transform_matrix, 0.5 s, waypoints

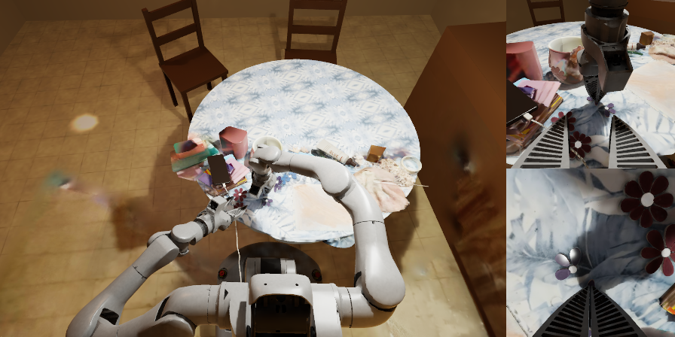R 562 28 19, 14 -5 -99, 42 91 1, 0. L 437 138 143, 67 -47 -58, -57 -82 0, 59. Camera -122 35 1264, 54 3 -84, 2 -100 -3
right matrix: -0.897 0.420 0.135 0.562 0.417 0.907 -0.053 0.028 -0.145 0.009 -0.989 0.019; gripper: 0.000
left matrix: 0.473 -0.573 0.669 0.437 -0.332 -0.819 -0.467 0.138 0.816 -0.001 -0.578 0.143; gripper: 0.059

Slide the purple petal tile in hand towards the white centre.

right matrix: -0.932 0.333 0.145 0.551 0.330 0.943 -0.048 0.014 -0.153 0.003 -0.988 0.017
left matrix: 0.474 -0.573 0.668 0.437 -0.332 -0.819 -0.467 0.138 0.815 -0.001 -0.579 0.142; gripper: 0.060
